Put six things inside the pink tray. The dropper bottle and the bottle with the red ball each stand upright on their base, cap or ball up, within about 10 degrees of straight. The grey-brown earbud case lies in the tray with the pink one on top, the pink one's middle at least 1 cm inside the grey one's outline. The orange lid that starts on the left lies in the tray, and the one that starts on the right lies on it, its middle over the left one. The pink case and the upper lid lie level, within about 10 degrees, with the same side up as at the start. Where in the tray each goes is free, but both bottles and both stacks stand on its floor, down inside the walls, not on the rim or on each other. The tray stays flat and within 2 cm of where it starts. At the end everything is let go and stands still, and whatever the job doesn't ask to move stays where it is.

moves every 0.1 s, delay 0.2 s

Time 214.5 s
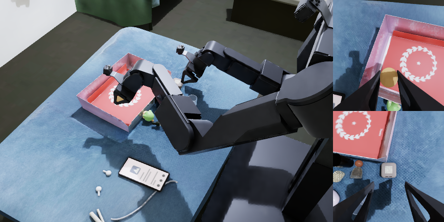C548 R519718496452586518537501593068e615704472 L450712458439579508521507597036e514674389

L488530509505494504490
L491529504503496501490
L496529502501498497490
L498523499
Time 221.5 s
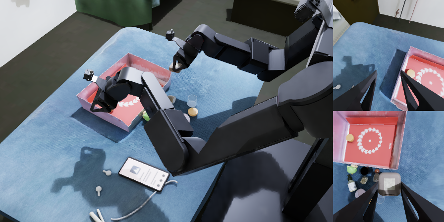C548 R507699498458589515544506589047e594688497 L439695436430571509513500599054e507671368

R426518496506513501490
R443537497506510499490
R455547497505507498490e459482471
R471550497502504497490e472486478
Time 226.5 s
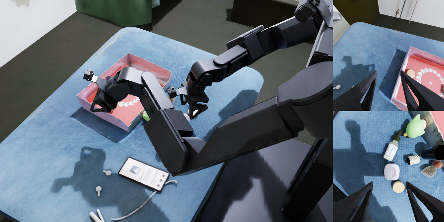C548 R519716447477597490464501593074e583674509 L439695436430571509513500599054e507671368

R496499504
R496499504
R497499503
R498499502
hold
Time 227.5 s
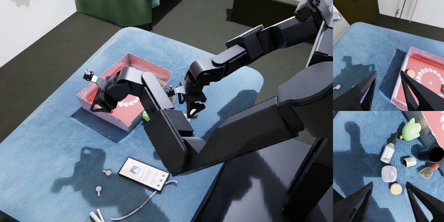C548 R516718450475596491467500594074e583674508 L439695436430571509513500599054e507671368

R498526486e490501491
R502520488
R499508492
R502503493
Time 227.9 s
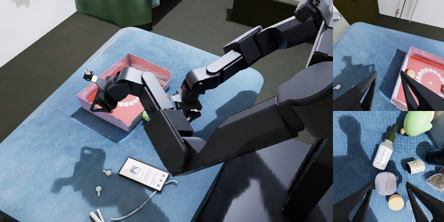C548 R514729450476597493467499594074e582674507 L439695436430571509513500599054e507671368

R503501492
R503501492e497498499
R502500491e496498499
R501499493
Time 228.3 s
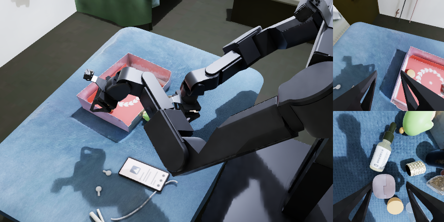C548 R514729450476597491467500594074e581674507 L439695436430571509513500599054e507671368

R501499492
R502500492
R502500494
R502500495
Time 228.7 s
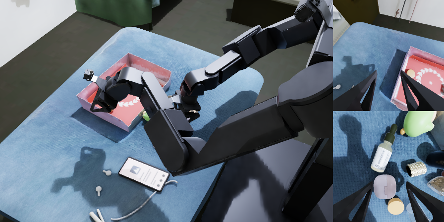C548 R514729450476597492466500594074e581674507 L439695436430571509513500599054e507671368

R501500496
R500500497
R500499497
R500499497
R500500497
R500499497
R500500498
hold
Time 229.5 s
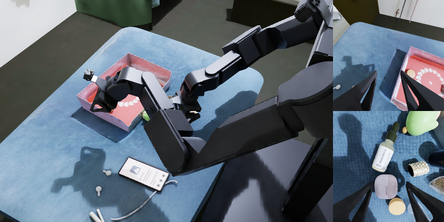C548 R514729449476597491466500594074e581674507 L439695436430571509513500599054e507671368

hold
R500500500499501500473 L502497499499504500500
R500500499499501500473 L504494498497509499500
R499499500500500500476 L514494494495517498500
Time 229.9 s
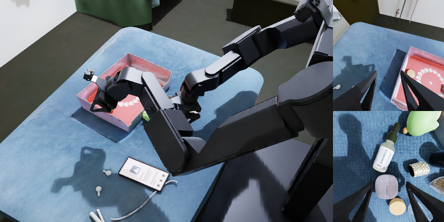C548 R514729449476597491466500594061e581674507 L439695437431571511516500599054e507671366

R499499500500500501491 L523497490494523497500
R498492508500503501491 L539503489495527497500
R497485517500506501492e499487512 L552508491495530497500
R484473530500517502490e494483512 L563513496497529497500
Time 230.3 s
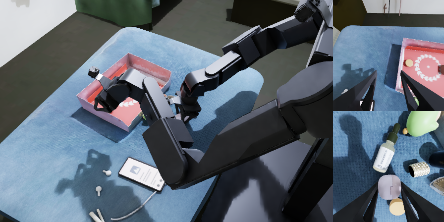C548 R514729449476597491467501594046e580673507 L448694434440575525545506589054e507670354

R470462545503526503490 L566513499500527497500
R464464552502531503490 L569515504502526497500
R461469554502533504490 L567515504502524498500
R455476556503534503490 L567517507503521498510e521514483
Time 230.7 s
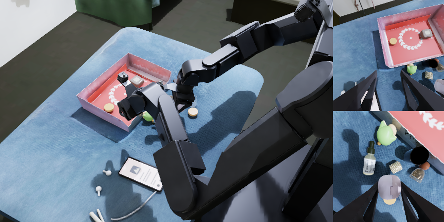C548 R506717460474596498499501600046e576668508 L473700434457578545576505565054e513672339

R451479554502534503490e469475492 L567517510504519498510e522517488
R449483554502534503490e465474486 L566519514505517499505
R452486557503534501490 L563516518506516501500
R462498548502531500490 L564518522506515500500
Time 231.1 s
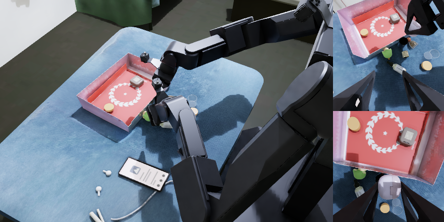C548 R488708480472595513544501590046e567662505 L498707437471576559591502542062e520677333

R471506539501527500490 L565520524505513499500
R485515528500517499490 L553519524503508499500
R494518520499510498490 L543517524501505499500
R500512514500505498490 L526515520
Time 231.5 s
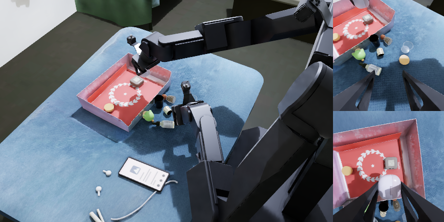C548 R474708493475594524571501570046e557656497 L520714445480571567596501527062e526684336

R502506508500503498490 L513515514e510512514
R501502504 L502513505e507506506
R501501503 L501508502
R501501503 L497502501
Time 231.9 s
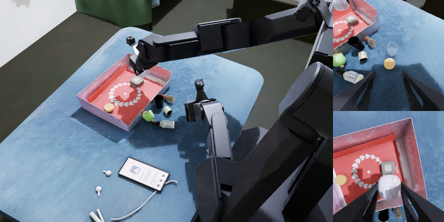C548 R474711495477594524574500568046e556656495 L528719451483571568597500524062e530689341

R501501504 L497501502
R501500503 L497501502
R500500502 L497501502
L498500502
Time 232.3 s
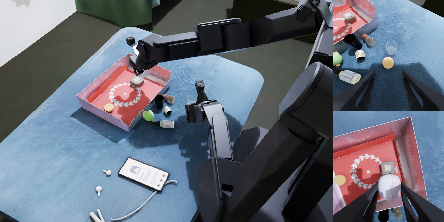C548 R474711496478594525574500567046e556656495 L528719451483571568597500524062e531689341

L498499501
hold
R499498500
R499498500
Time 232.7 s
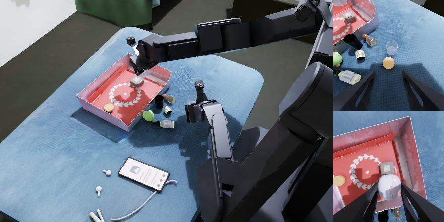C548 R474711496478594525574500567046e556656495 L527719451483571568597500524062e531689341

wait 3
R496507502
R492513505
R491519508
R490521511
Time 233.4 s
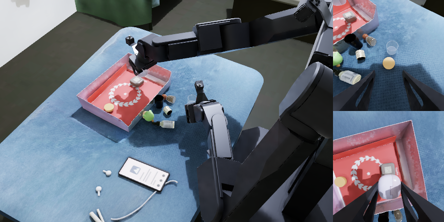C548 R472713497476594525573501568046e554656493 L527719451483571568597500524062e531689341

R494521512499503498490
R500521510499503497490
R504518508500502497490
R505514505
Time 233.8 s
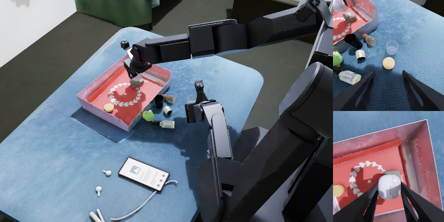C548 R467720499476594524573502568046e550653487 L527719451483571568597500524062e531689341

R502507503
R501502501
hold
hold
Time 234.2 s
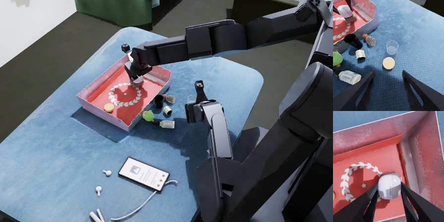C548 R468723500478594525574500567046e549652485 L527719451483571568597500524062e531689341

hold
hold
R501501501500500500527
R501501501500500500527
R501501501500500500519
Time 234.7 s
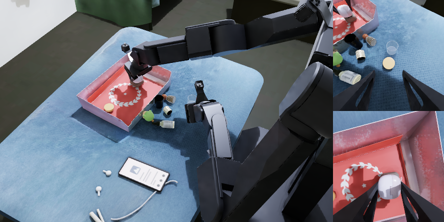C548 R468723500478594524574500567053e548652485 L527719451483571568597500524062e531689341

R502501502
R501501501
hold
hold
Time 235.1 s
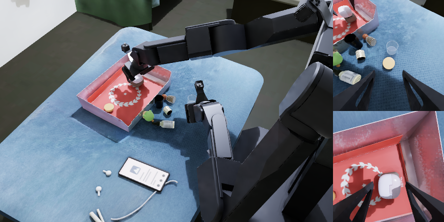C548 R468723500478594524574500567072e550653487 L527719451483571568597500524062e531690343

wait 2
R507491502 L496506510
R515484504 L493512520
R521469510502495501500 L492518525
R529461509502493498500 L494521523
R531458507503485500490 L497521515
R537463505502478501490 L500517510
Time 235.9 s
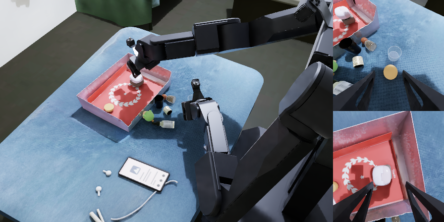C548 R478713502483596521574498568072e559655499 L524724459482570569597500525062e531691348

R543474510502477504484 L503510503
R546485513502479506490 L506507498
R539497505500486504495e545499534 L507504498
R527499499499492503500e528495521 L506503499
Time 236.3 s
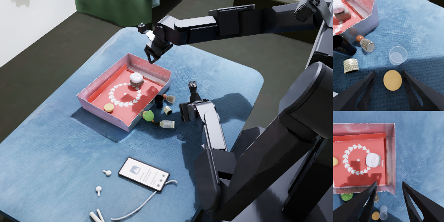C548 R493701506473595518551498586050e574654517 L523728461482571568597500526062e531692351

R511497499502495502500 L506503499
R503497499 L505503498
R502500502 L506503498
R502501503 L505502500
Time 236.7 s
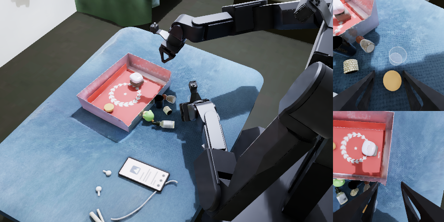C548 R500701505469594514545501589050e584654524 L523729461482571568597500525062e531692351

R502501503 L503501500
R502500503
R502500503
R501500503
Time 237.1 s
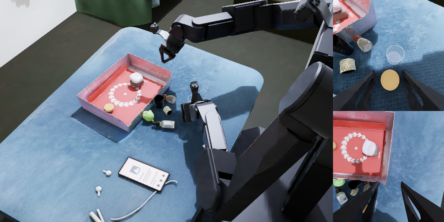C548 R500702505469594514544501590050e584654524 L524729461482571568597500525062e531692351

hold
hold
hold
L501500500500500500473
L500500500500500500473
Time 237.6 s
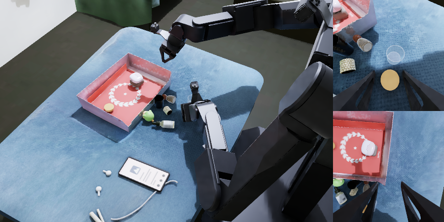C548 R500702506470594514545501590050e584654524 L524729461482571568597500525062e531692351

L500501500500500500477
L500500500500500500490
L494494494500498500490
L488489488500497500491
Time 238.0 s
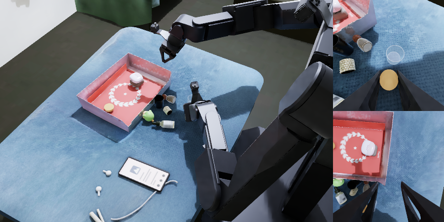C548 R500702506470594514545501590050e584654524 L524729461483571568597500524037e531692350

L470478490501487500490
L452468496501477500490
L444466503503474500490
L441467508504473501490
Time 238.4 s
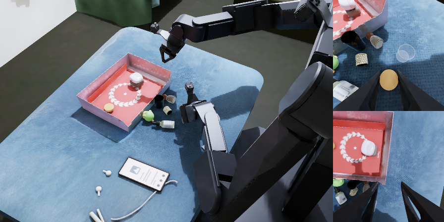C548 R500702506470594514545501590050e584654524 L514726455471574561591501542037e531692351

L432472509503472502490
L428479508501471501490
L429485507500471500490e493496546
L430486508501472500490e491492550
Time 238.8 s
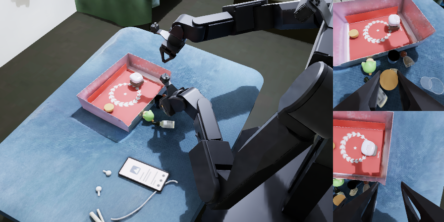C548 R500702506470594514544501590050e584654524 L491715457448571547567500574037e530692362

L432492507500471499490
L431495505499471500490
L442501506499475499490
L454507504499479498490
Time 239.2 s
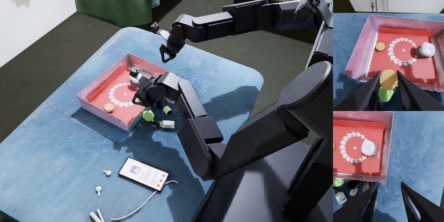C548 R500702506470594514544501590050e584654524 L464711460433570524533499594037e526687380

L470513501499488498490
L483516500499495497490
L491510497499497498490
L497505499500498497490
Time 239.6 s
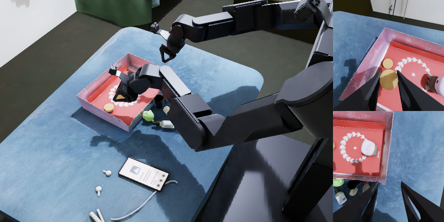C548 R500702506470594514544501590050e584654524 L450713461429569511515501599037e523681393

L499497504
L498494505
L498495504
L498495504
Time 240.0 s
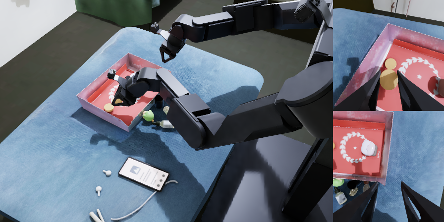C548 R500702506470594514544501590050e584654524 L450716460430571509514502599037e523681394

L498496503
hold
hold
hold
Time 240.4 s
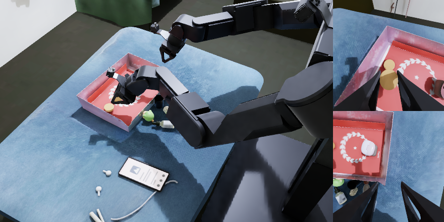C548 R500702506470594514544501590050e584654524 L450714461430571509514501599037e522680395

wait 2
L495505501
L490510503
L484514502
L480516501
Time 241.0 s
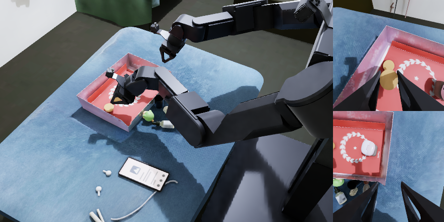C548 R500702506470594514544501590050e584654524 L448716462430571510514500599037e522679396

L484518499
L490519497
L497518497
L499514496
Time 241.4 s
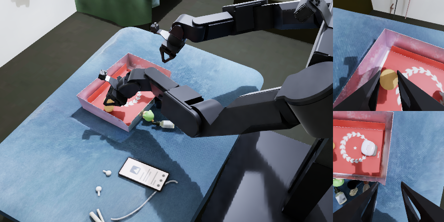C548 R500702506470594514544501590050e584654524 L441721463429570510514499599037e520674400

L498506498
Le495495499
Le496497499
L498499497497501502490
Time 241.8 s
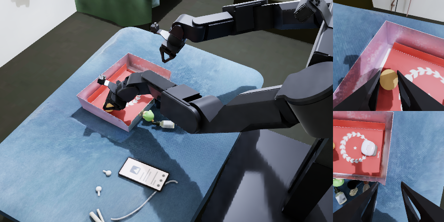C548 R500702506470594514544501590050e584654524 L441724463431572510512498599037e519673402

L498501495
L498501495
L499501497499500501519
L500501498499501501519
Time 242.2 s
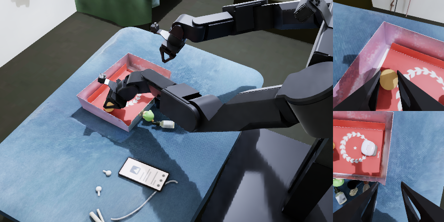C548 R500702506470594514544501590050e584654524 L441724464431571510513499599037e518672402

L500500498499501500513
L498500497
L498499498
hold
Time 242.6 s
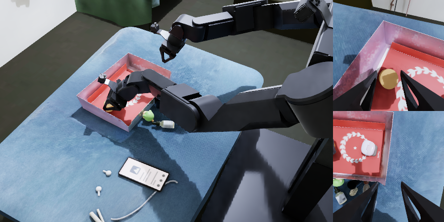C548 R500702506470594514544501590050e584654524 L441724463431572510514500599053e518672402

hold
hold
hold
hold
hold
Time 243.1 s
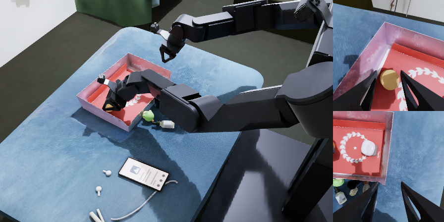C548 R500702506470594514544501590050e584654524 L441724463430571510514500599053e518673400

hold
L504495492500499498500
L507489485500499496500
L506479490500500490500
L506472497500500484500
L514464502500499481500
L523460500500499478500
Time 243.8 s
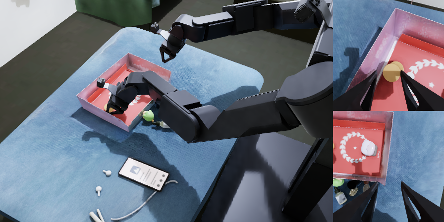C548 R500702506470594514544501590050e584654524 L447723457447584506513501599053e516674395

L532468497499500477500
L537475494498499477500
L529481496499499483494e473469486
L518483497500500490494e465455484
